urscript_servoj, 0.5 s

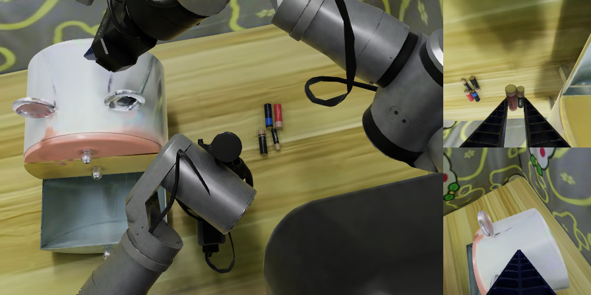R joints -92 -18 47 -50 -87 63 -106, 518 167 306, 21 69 -69, 89 -42 -16, 0. L joints -33 15 -35 -110 14 99 -132, 382 34 103, 33 -8 -94, 17 98 -2, 24. Camera 80 82 988, 35 -9 -93, -24 -97 0
servoj([-1.6015, -0.3057, 0.8216, -0.8779, -1.5160, 1.0974, -1.8488]) # right
rq_move(255) # right
servoj([-0.5829, 0.2552, -0.6141, -1.9207, 0.2365, 1.7343, -2.2987]) # left
rq_move(197) # left

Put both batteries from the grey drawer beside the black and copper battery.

servoj([-0.7757, 0.1852, -0.6802, -1.5719, 0.2727, 1.5627, -2.3381]) # left
rq_move(255) # left
